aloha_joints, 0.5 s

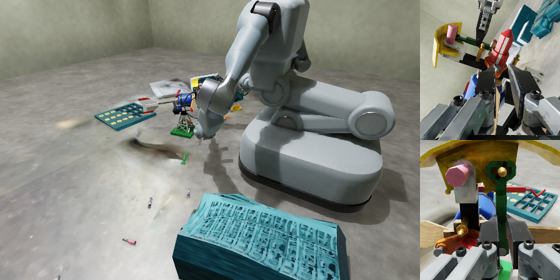R joints -79 53 -6 111 16 3 16, 429 -61 297, 88 41 -21, 44 -90 7, 9. L joints 59 -36 35 -90 39 -26 -41, 335 48 266, 55 -84 3, -42 -30 -86, 14. Camera -277 1069 770, 41 -73 -54, -87 -49 1
[1.026, -0.634, 0.618, -1.566, 0.681, -0.451, -0.711, 0.14, -1.380, 0.930, -0.101, 1.938, 0.280, 0.044, 0.287, 0.09]

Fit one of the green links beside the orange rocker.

[1.026, -0.634, 0.618, -1.566, 0.681, -0.451, -0.711, 0.14, -1.387, 0.946, -0.101, 1.916, 0.325, 0.081, 0.275, 0.00]
